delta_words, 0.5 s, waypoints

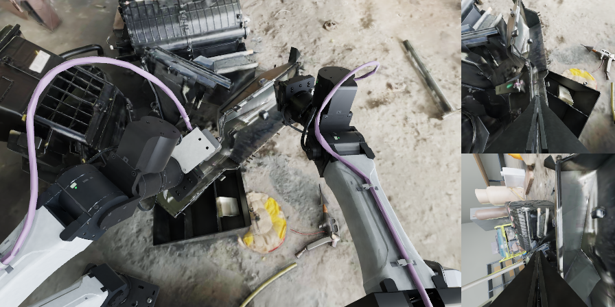R 115 476 376, -35 40 84, 12 91 -39, 0. L -67 491 188, 43 76 48, 64 11 -76, 0. Camera 743, 1 92 39, 100 -1 0

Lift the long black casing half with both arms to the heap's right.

R left 27 down 36 near 17 tipnear 4 ccw 7 tipright 2 open 52 L left 49 up 1 near 13 tipnear 2 ccw 9 tipleft 1 open 79
